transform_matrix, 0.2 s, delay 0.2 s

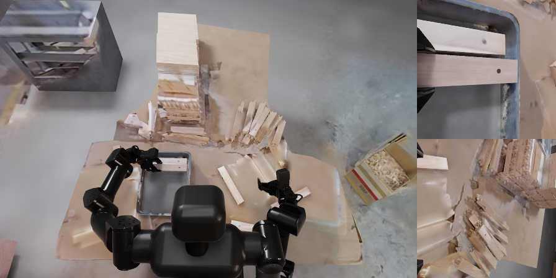R 361 -320 260, 79 25 -56, 30 -96 -1, 107. L 474 254 58, 0 -59 -81, -100 0 0, 42. Camera -89 -27 1428, 48 0 -88, 2 -100 1
right matrix: 0.536 0.295 0.791 0.361 0.157 -0.955 0.251 -0.320 0.829 -0.011 -0.559 0.260; gripper: 0.107
left matrix: 0.000 -1.000 -0.004 0.474 -0.808 0.002 -0.589 0.254 0.589 0.003 -0.808 0.058; gripper: 0.042

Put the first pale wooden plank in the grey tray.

left matrix: -0.003 -1.000 -0.007 0.478 -0.810 0.006 -0.587 0.254 0.587 0.004 -0.810 0.051; gripper: 0.026
